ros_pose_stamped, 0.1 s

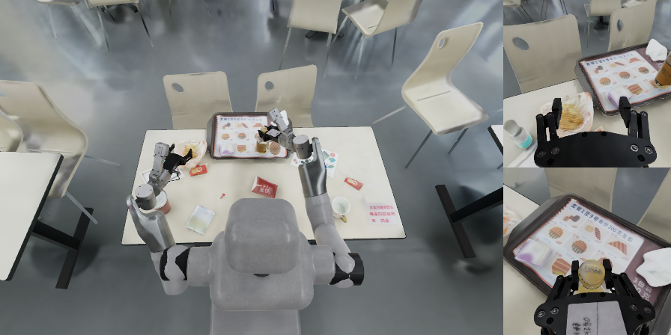R 612 -20 182, 66 56 -50, 65 -76 1, 29. L 462 316 243, 92 -28 -26, -28 -96 1, 70. Camera -111 24 1198, 46 1 -89, 2 -100 1
right_pose: {position: {x: 0.6116, y: -0.0201, z: 0.1820}, orientation: {x: -0.811, y: -0.303, z: -0.471, w: 0.172}}
right_gripper: {position: 0.0291}
left_pose: {position: {x: 0.4622, y: 0.3156, z: 0.2425}, orientation: {x: 0.787, y: -0.112, z: 0.600, w: 0.090}}
left_gripper: {position: 0.0698}

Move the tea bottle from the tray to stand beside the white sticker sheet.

right_pose: {position: {x: 0.6140, y: -0.0290, z: 0.2077}, orientation: {x: -0.812, y: -0.302, z: -0.470, w: 0.172}}
right_gripper: {position: 0.0000}
